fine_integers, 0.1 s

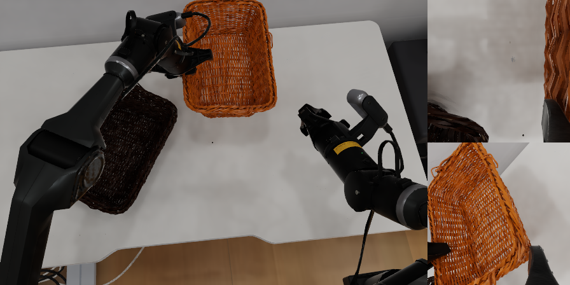R 322 -227 260, 83 12 -55, -35 -66 -67, 31. L 499 -2 181, 26 -26 -93, -5 -97 25, 13. Camera 10 -6 949, 37 -4 -93, -11 -99 0
32206,-22737,25962,-22269,9159,-11128,3135,49871,-158,18104,28573,-252,3848,1349

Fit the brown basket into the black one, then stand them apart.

32196,-22708,25960,-22272,9172,-11137,3074,50304,-520,19625,28258,-141,4296,0
